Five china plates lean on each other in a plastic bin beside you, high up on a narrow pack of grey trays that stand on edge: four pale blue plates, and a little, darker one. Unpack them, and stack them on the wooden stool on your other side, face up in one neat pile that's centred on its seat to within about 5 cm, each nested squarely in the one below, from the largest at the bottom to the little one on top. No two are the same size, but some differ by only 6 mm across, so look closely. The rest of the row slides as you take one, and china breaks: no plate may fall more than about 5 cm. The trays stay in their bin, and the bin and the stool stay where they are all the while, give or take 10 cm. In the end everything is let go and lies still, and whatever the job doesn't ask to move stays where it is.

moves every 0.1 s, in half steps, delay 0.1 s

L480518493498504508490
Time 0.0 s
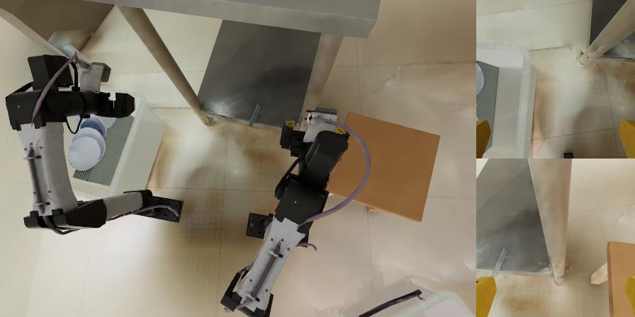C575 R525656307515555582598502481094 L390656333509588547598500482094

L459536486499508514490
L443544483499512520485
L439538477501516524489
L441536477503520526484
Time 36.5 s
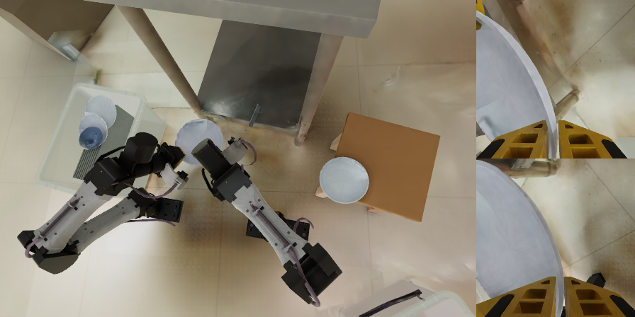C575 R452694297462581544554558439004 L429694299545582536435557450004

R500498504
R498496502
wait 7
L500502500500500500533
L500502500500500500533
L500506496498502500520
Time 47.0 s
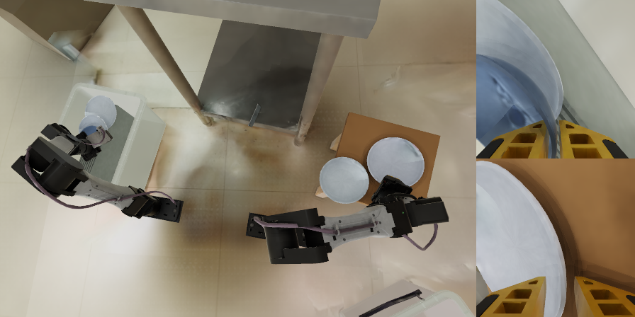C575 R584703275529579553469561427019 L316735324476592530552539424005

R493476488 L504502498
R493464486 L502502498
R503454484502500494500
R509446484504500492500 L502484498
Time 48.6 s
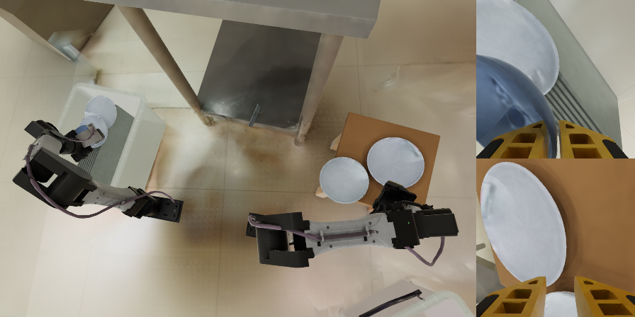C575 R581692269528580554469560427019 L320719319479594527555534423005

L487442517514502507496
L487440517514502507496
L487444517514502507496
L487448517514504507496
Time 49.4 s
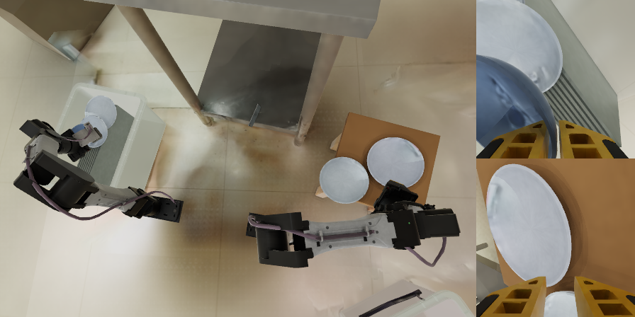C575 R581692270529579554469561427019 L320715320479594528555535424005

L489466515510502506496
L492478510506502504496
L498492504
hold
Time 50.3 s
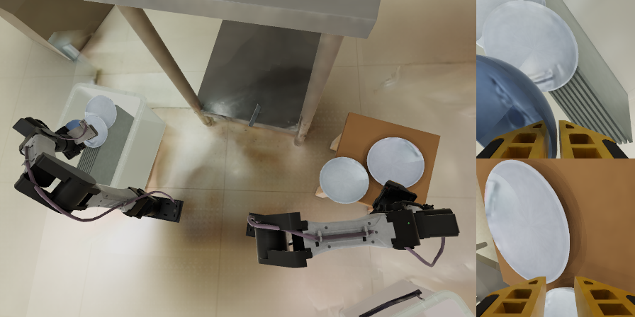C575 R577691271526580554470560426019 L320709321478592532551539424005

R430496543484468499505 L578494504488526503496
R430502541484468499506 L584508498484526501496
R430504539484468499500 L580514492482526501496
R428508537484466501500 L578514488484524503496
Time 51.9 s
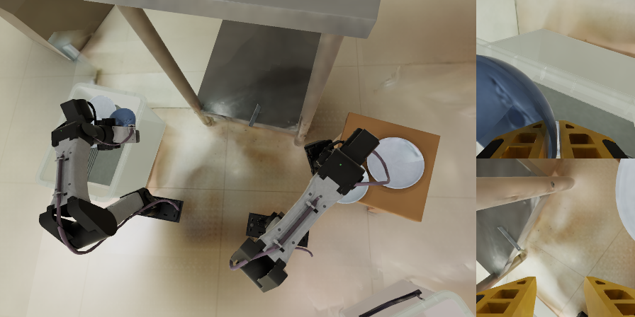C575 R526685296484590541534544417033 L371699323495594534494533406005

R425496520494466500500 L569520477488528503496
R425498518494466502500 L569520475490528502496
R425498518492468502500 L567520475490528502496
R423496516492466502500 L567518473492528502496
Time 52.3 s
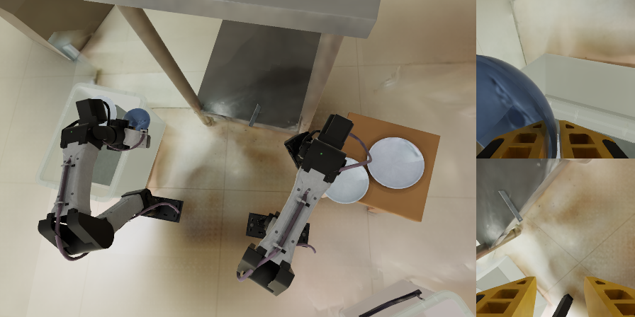C575 R512683299475590536550544425033 L383698321501594534477533409005

R421498516492466502500 L567518473492526502496
R421502516490466502500 L565520471492526500496
R421504516490468502500 L563520471492526500496
R421504514492468500500 L565520469492526500496
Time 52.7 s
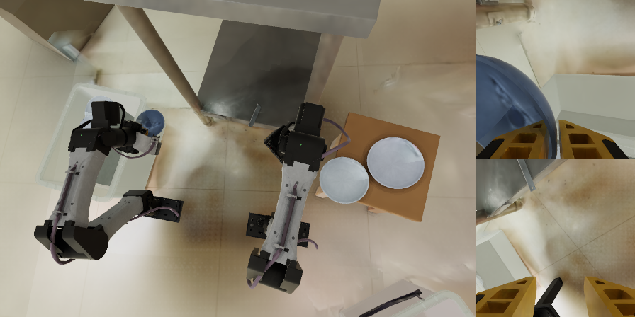C575 R498680302467590529565544438034 L395696318508594534460534415005

R420504512492468500500 L567518467492526500496
R420502512492468500500 L567518467492526500496
R420504512492468498500 L565518467492526498496
R418506512492468498500 L563516467492526498496
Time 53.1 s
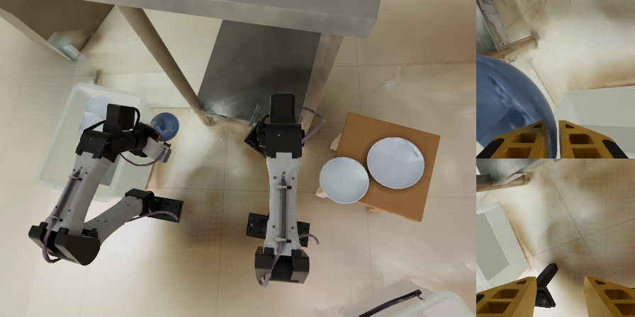C575 R485678303461590522576544452034 L407695314516593533445536425005

R418508510494468496500 L565514467494526498496
R420510512496468496500 L567512467496526498496
R422512512496470494500 L565510469496524496496
R447514513496480494500 L543510480496514498496
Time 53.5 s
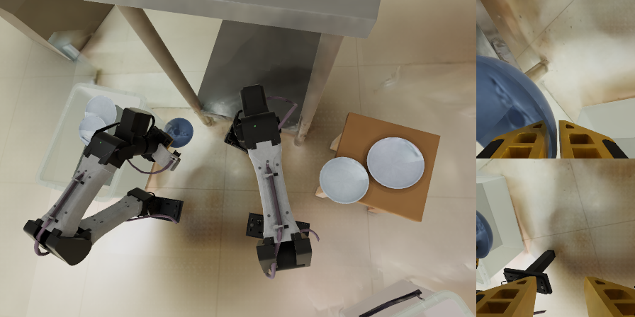C575 R472677304458590515583544466034 L417695310522593530434537435005

R455520512498484494500 L541508484498512498496
R457522514500486494500 L543506486498514498496
R455524512500486494500 L543506486498514498496
R469524512498492494500 L530506493498508498496
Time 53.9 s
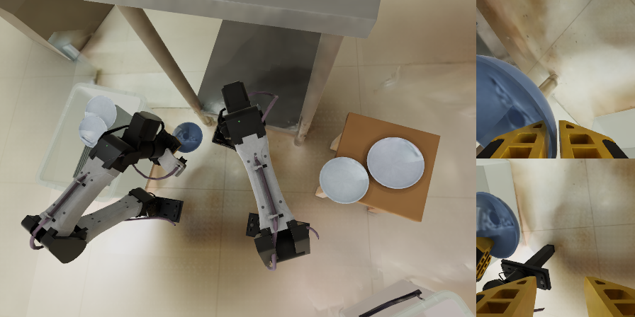C575 R463677305457590511587544477034 L425694306527592527427538443005

R476528509496496494500 L528506495498506498496
R480530511498496494500 L530506497498506500496
R478532509496496494500 L530504495498506500496
R482536507496496494500 L526504497498504500496
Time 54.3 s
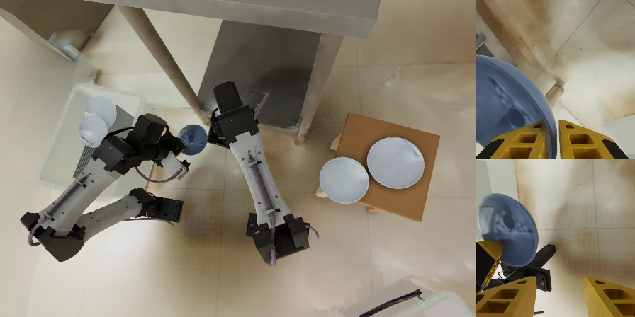C575 R461678306457589511587545479034 L428694305529592527425539447005

R482538505494498494500 L524504499498504500496
R484540503494498494500 L524504499498504500496
R484546499492498492500 L526504499498504500496
R488546497490498490500 L522506501
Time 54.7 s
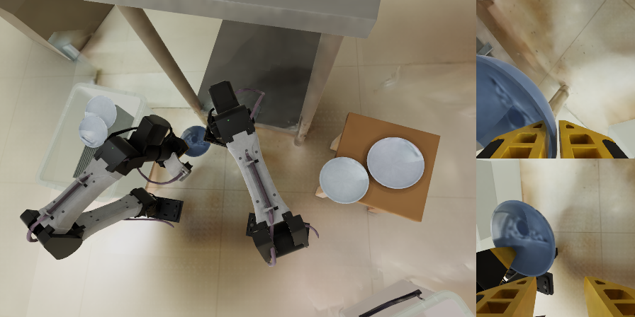C575 R458678308455589513587546482034 L431694304531591526423540451005

R494546494488498491500 L516506503
R498544496488500491500 L510508504
R498540494490500492500 L510508504
R500540494490500492500 L510508504
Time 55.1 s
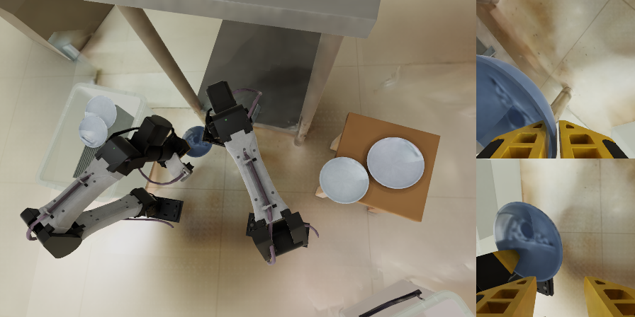C575 R457679308456589512587546482034 L432693304532591526423541451005

R500540494490500492500 L510508504
R500532496492500492500 L506506504
R498520498496500496500 L502502502
R500508500
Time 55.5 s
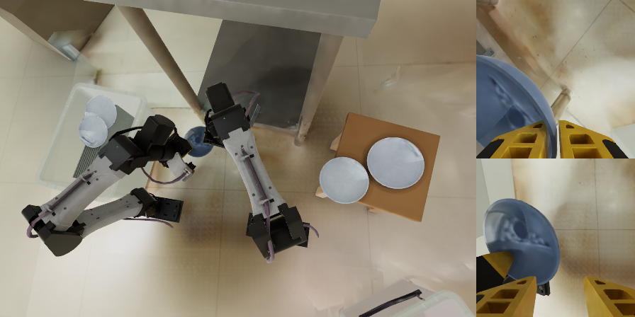C575 R457684307459591508589542481034 L433694304531592524423540450005

hold
hold
hold
R488516501498500500500
R480526503
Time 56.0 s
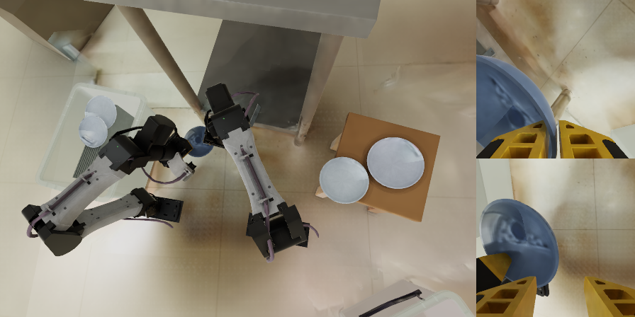C575 R456684308459591509588542481034 L433694304531592524423540450005

R480530501494500500500
R484528501494500500500
R486524501
R488520499
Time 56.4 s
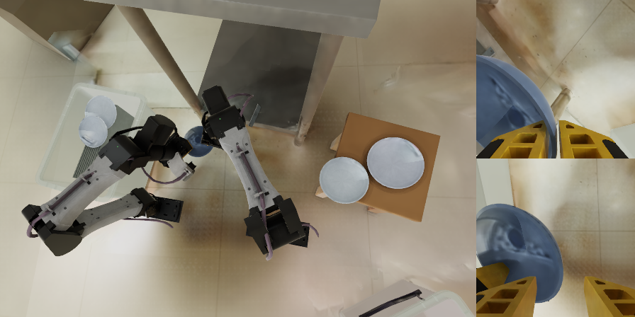C575 R453689308458591507589542480034 L433694304531592525423540450005

R490516498
R492516498
R492516498
R492518498
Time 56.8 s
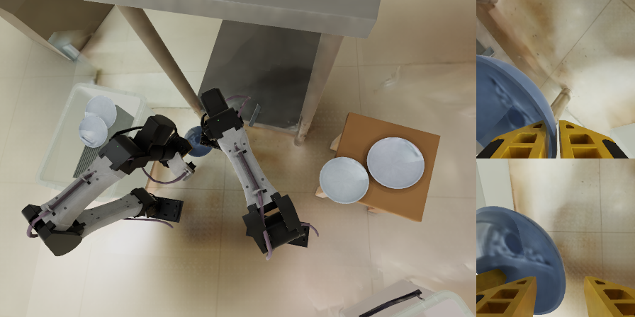C575 R452692308458591507588542480034 L433694304531592525423540450005

R492514500
R496510500
R498504500
hold
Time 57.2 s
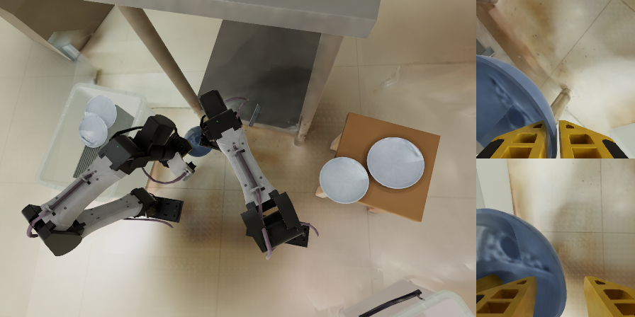C575 R451694308458591506588542480034 L433694304531592525423540450005

hold
R498502500498500500466
R498502500498500500466
R498500500500500500489
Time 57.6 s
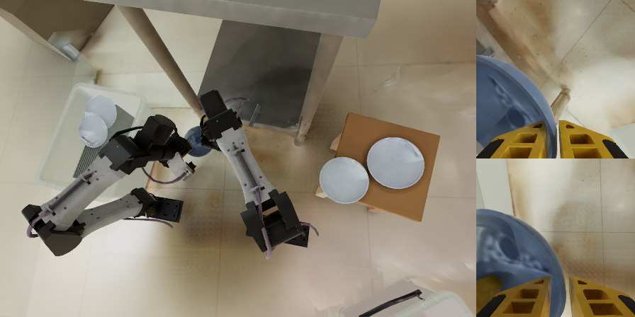C575 R451694308459591506589541480004 L432694304531592525423539450005

hold
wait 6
L502500500500502498532
L502500500500502498532
L500500498500502500520
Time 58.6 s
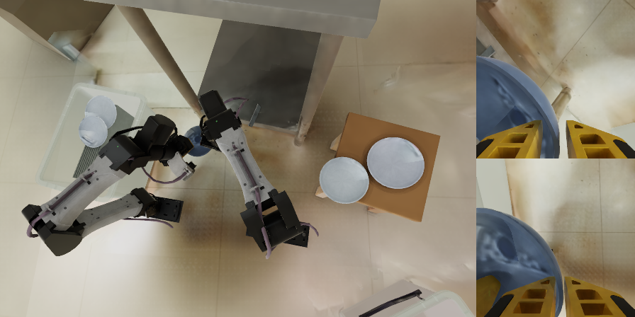C575 R451694308459591506588542479004 L433694304531591525423540450036

L498502496
hold
hold
hold
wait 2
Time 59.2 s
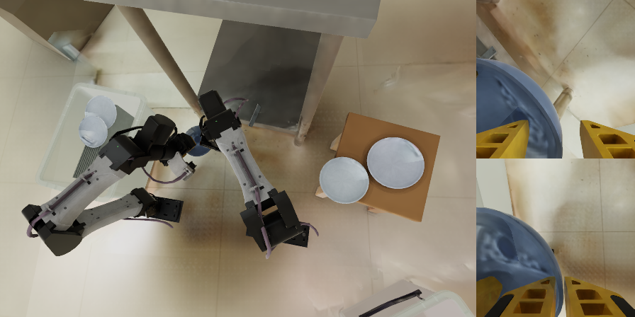C575 R451694308459591506588542479004 L433694304532591525423540451036

hold
L484476495500496500500
L469450489502494498500
L478448499504494496500
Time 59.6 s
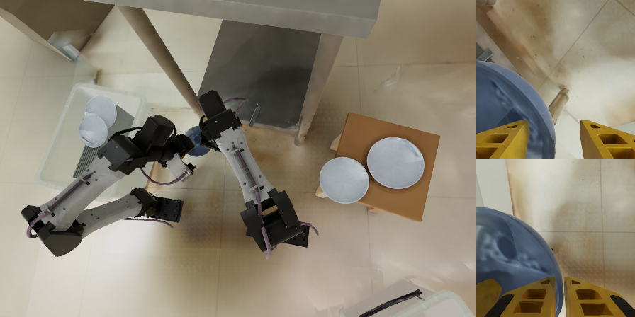C575 R451694308459591506589542480004 L431693302530592524422538450036

R522480505500514502497 L473452513508486492500
R545462510500528504497 L459466518506478494500
R565448511500540506497 L441476527508468494500
R571436513504546508497 L438480535512464491500
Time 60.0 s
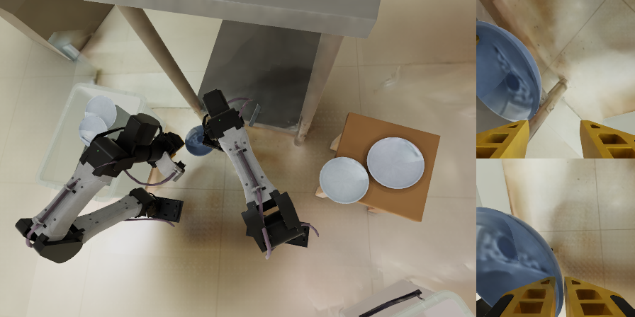C575 R455693308459591506587541474004 L426686303531590530428543445036

R572438507504548506497 L434496537510460494500
R574446502502550504497 L432510537506458496500
R580456498498552502497 L430528537502458498500
R584464494498552498497 L430534535500458498500
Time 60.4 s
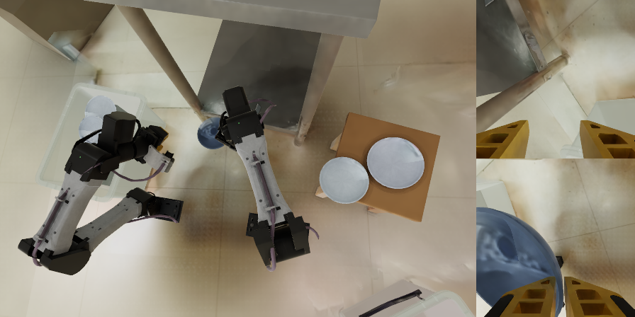C575 R468685309460590517576543452004 L413683311526586544445551433036

R588474490496552496497 L429538533500458498500
R589482486496552492497 L429538531500458496500
R591492482492554490497 L429540527498458496500
R593500476489554488497 L429542525498458494500
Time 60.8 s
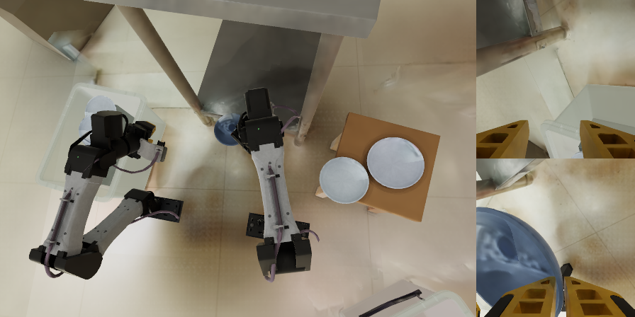C575 R479681307464591523564541435004 L403686316517584551460554426036

R595508471487554487497 L431542523498458494500
R595514467485554487497 L429542519498458492500
R595516467485554485497 L429544517498456492500
R595518467485554485497 L429546515498456490500
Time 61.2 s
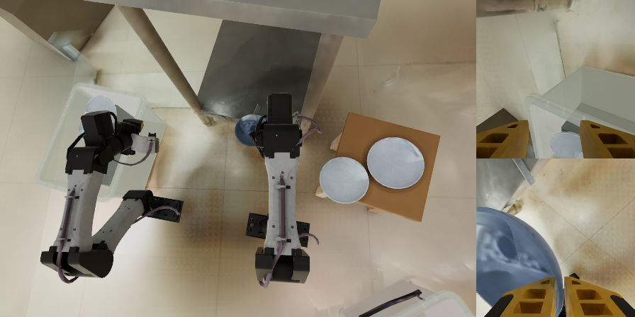C575 R495681303475594525544534417004 L390690322506581558480558421036

R595518469485554483497 L429548513496458490500
R595518467485554483497 L426550511495458488500
R597516471487556483497 L426550509497458488500
R597516471487556483497 L428550507499458486500
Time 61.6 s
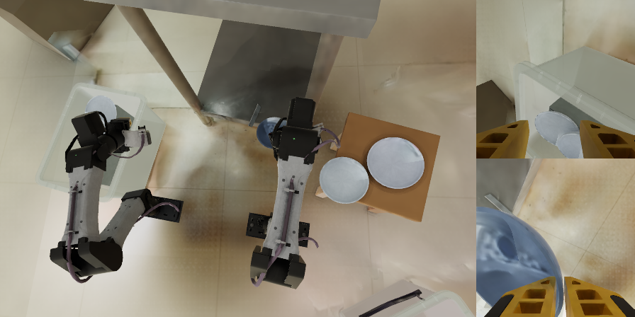C575 R509683300487596525522527406004 L378694326495580560499560420036

R597514477489556482497 L428550503499460486500
R597512481489556482497 L428550501501460484500
R600512489491556484497 L430552497501460484500
R602510499495556484497 L432552495501460482500
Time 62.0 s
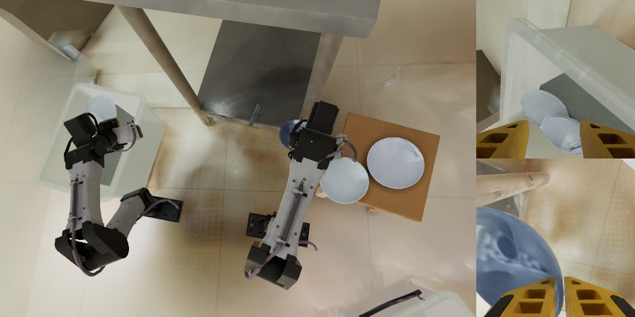C575 R521684298497597524500524403004 L366698328486577562515563424036

R603502509499554484497 L432554495501460482500
R601496513501552484497 L432556493503460480500
R601490521505552486497 L433560489505460480500
R599490523507552486497 L437562485505460478500
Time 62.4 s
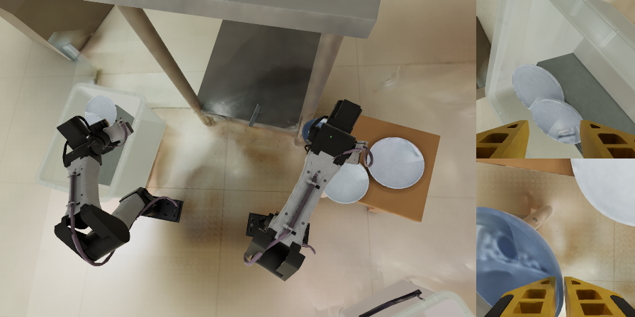C575 R536686300508597524475525406004 L352703329476574563534567433036

R597490527509550488497 L441566483505462478500
R594492532510548490497 L441568481505462476500
R590492538512548491497 L445574477505462476500
R586496538514546491497 L451576474505464476500
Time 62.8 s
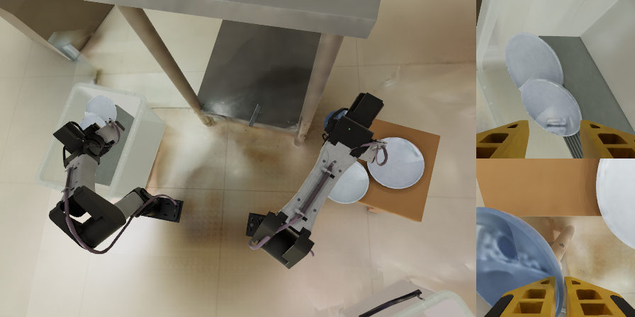C575 R549686307515595527457531415004 L341710329469572562549568445036

R563494523510536494497 L473562475503474478500
R553500520508532494497 L479560479503476480500
R551502522508528494497 L479556483503478482500
R551504524508528494497 L479560481501478480500
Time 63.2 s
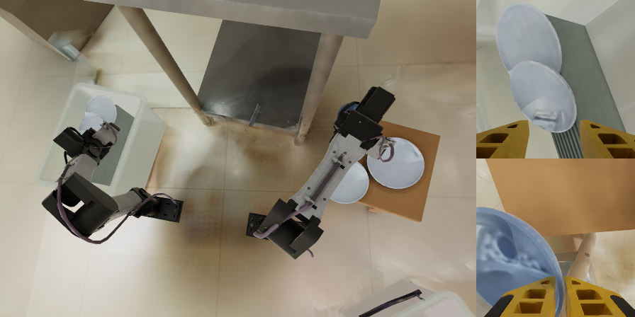C575 R556687313520593531447537424004 L335716328466571561558567454036

R541502510504524496497 L489552478499484482500
R534504504502520494497 L491544484499488486500
R532504504502516494497 L493542488499490488500
R530508503502516494497 L493544488499490488500
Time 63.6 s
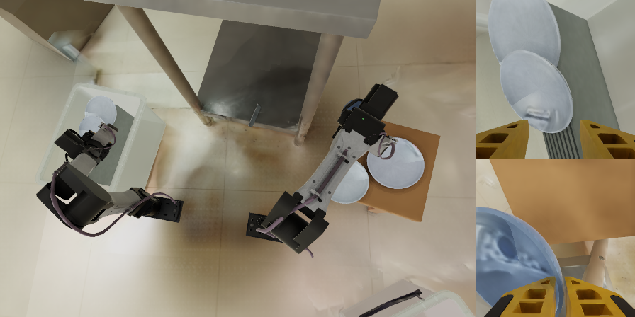C575 R559688315521592533442539428004 L332720328466572560563565457036

R528514499500514496497 L495542486497490488500
R526516497498514496497 L495540484497490488500
R522524493496514498497 L495540486498490490500
R520528493496514498497 L493538486500490490500
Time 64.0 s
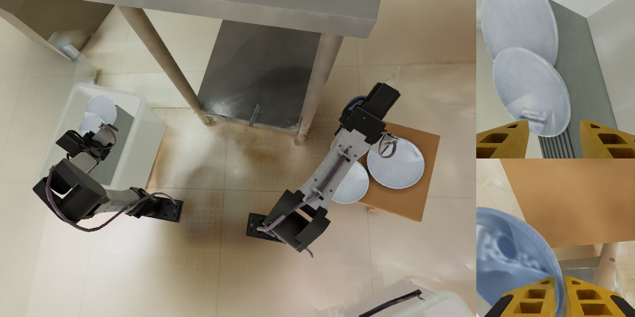C575 R561689317523591535441541430004 L330723329466572560564565458036

R518526489494512498497 L497536484498492490500
R515524485492512498497 L501532482498492490500
R513520485494510498497 L503526484498494490500
R513518485494510498497 L503524484498494490500
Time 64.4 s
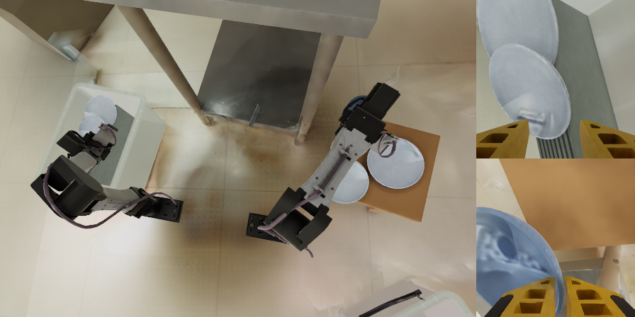C575 R561690318523591535441542431004 L329724329466572560565565459036

R513518485494510498497 L503524484498494490500
R513516485494510498497 L503524484498494492500
R513514487494510498497 L505520486498494492500
R510510490496506498497 L504514492500496496500
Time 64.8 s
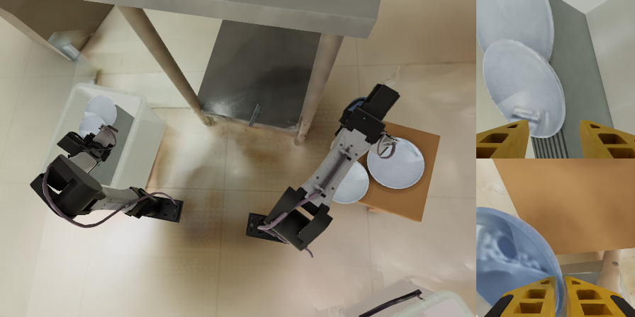C575 R562692317524591533439541432004 L330726327467574558567562460036

R506504494 L500506496
L500504498
hold
hold
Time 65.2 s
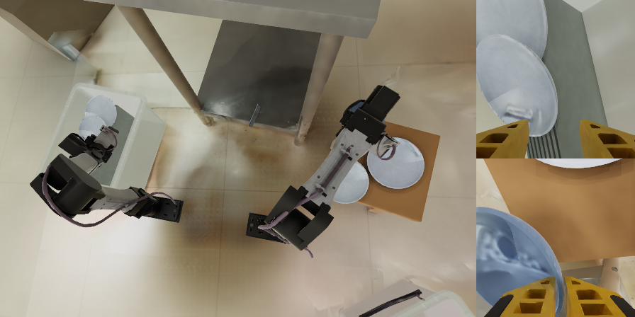C575 R563692316525592531438540433004 L330727327467574558568562461036

hold
R498518498500498498497 L488514509502500504500
R498540496498494498497 L475530519504500508500
R494548492496494498497 L475542517504502506500
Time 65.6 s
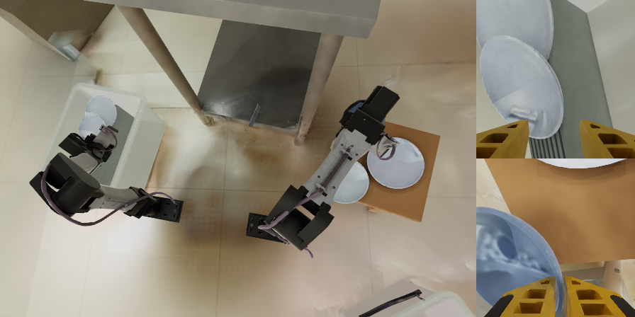C575 R563695316526591532438541433004 L327728329464571561566565463036

R494542492498492498497 L479542513502502504500
R496532496498494498497 L480534511502502506500
R496526496498494498497 L484528511502502506500
R498512500 L486524509502502506500
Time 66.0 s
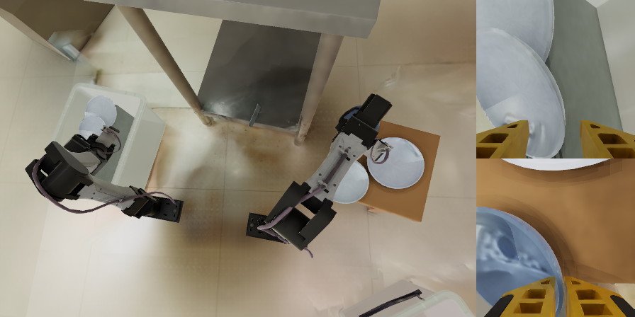C575 R563702315525592531439540432004 L324735331462568562565568465036

R498506500 L486522507502502506500
R498500500500496498517 L492514504
R498500500500496498517 L498508502
R498500500500496498512
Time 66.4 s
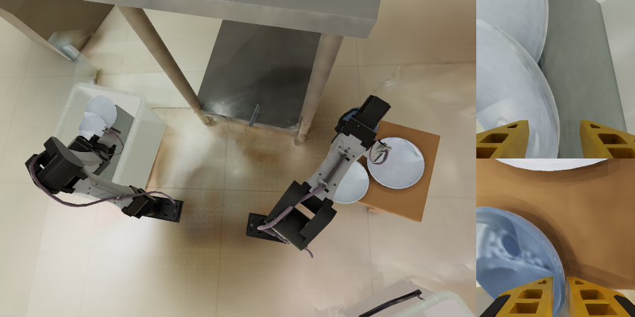C575 R563703315526591532439541432019 L323738332461567563564569466036

hold
hold
hold
hold
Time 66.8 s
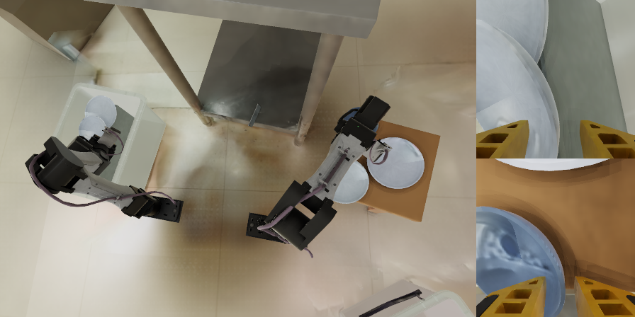C575 R563703315526591531440540431019 L322738332461567563564569466036

hold
L498498502498502502464
L498498502500502502464
L498498502500502502488
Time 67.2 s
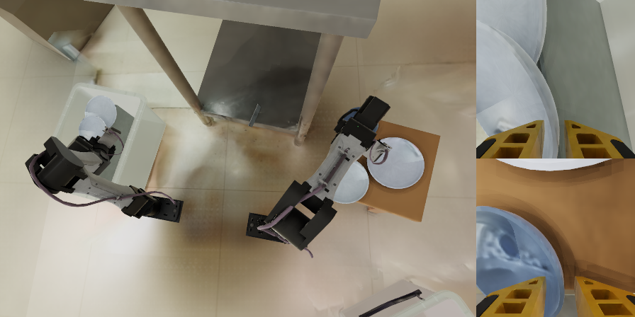C575 R563704315526591531440540431019 L323738332461567563563569465003

L498496502
L498496502
L498496502
R496486496 L498496502
R494474494 L498496502
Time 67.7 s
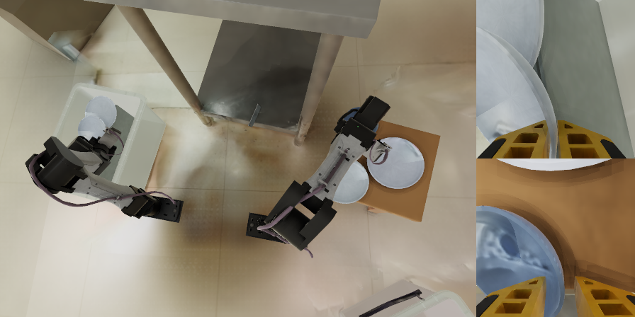C575 R563703315526591532440541431019 L323738332461567563563570465003

R492466490 L498496502
R494460492 L498496502
R498452498 L498476502
R500444504 L498454502500500500498
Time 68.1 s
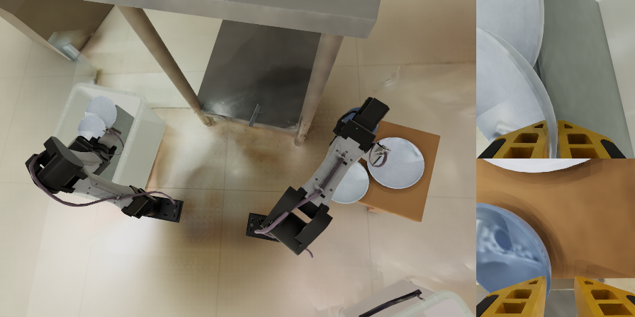C575 R560700312524592529440538430019 L323738332462568563563569464003

R502440504506500496500 L498428500492498502498
R502442504 L494404504490498508498
R504454506 L484388507487496517498
R506466508 L482390509483496521498
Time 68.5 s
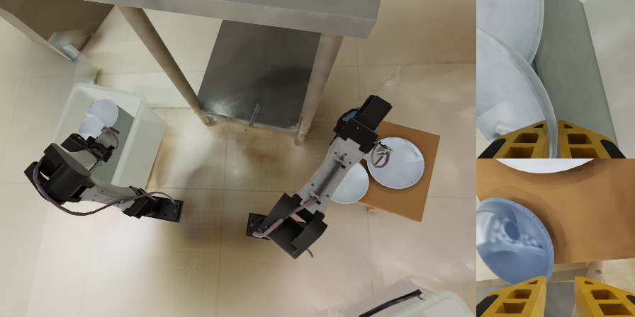C575 R559694311525592530440539430019 L326730329466576555567561457003

R506476508 L482404507481496521498
R504478508 L482420503483496521498
R504480510 L482430501485496519498
R506478510 L482438501489496519498
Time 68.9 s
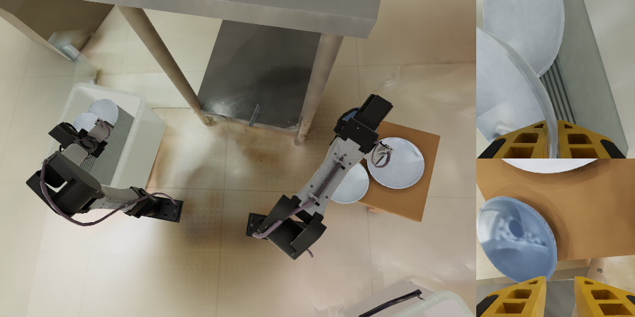C575 R559693311525592530440539430019 L326721328465582546565556450003

R506482508 L482440505491496516498
R502492504 L484444505493496516498
L486446505495496516498
L486446505495496516498
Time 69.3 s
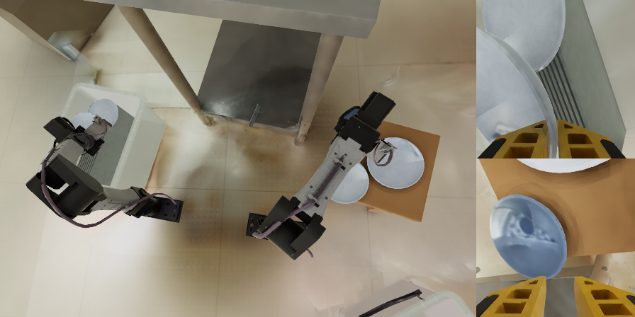C575 R560691312526591532440541431019 L326718328464584541565554446003

L488446505495496514498
L486450507497496514498
L486454507501498514498
L486460507503498514498
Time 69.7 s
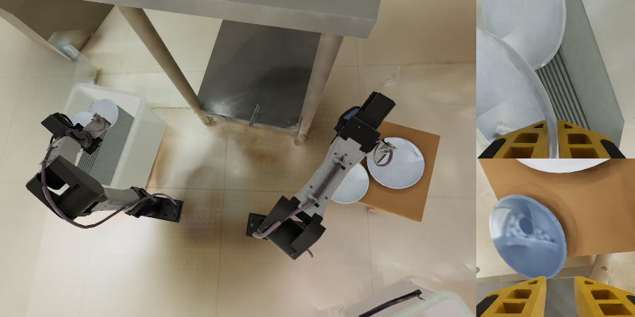C575 R560691312526591532440541431019 L326715328463585537564552444003

L488464505503498514498
L488466505503498512498
L488466505503498512498
L490470504502498510498
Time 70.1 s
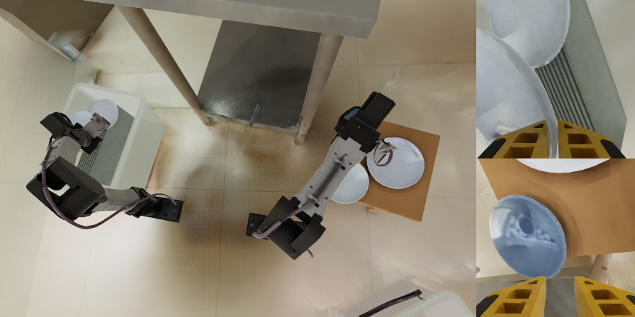C575 R560691312526591532440541431019 L325713328460584537563555445003

L494482502500498506498
L498494500
hold
hold
